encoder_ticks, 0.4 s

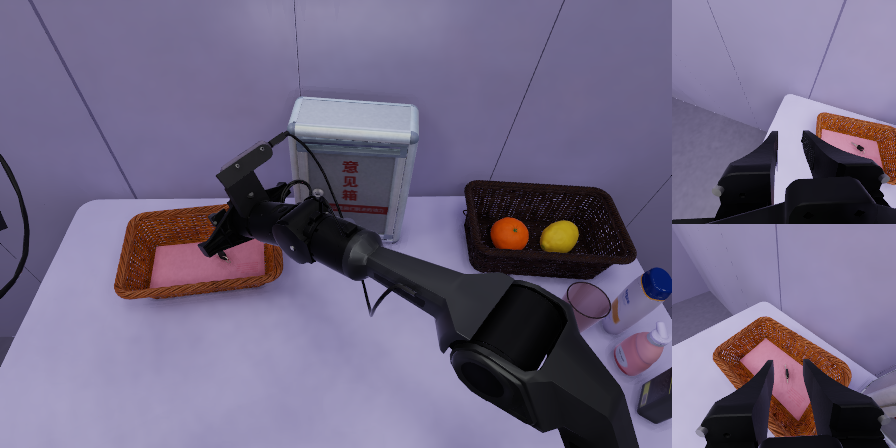R joints 47 130 -109 -1 15 -4, 438 174 195, 54 65 -53, 77 -64 -1, 33. L joints 33 67 -56 -21 33 22, 312 463 307, 71 29 -64, 38 -92 0, 29. Camera -1 1 709, 63 -1 -78, 0 -100 1
2588,3525,811,2037,2221,2002,33,2424,2809,1409,1804,2426,2301,29

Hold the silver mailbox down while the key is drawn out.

2589,3526,812,2047,2227,1996,34,2424,2809,1409,1804,2426,2301,30
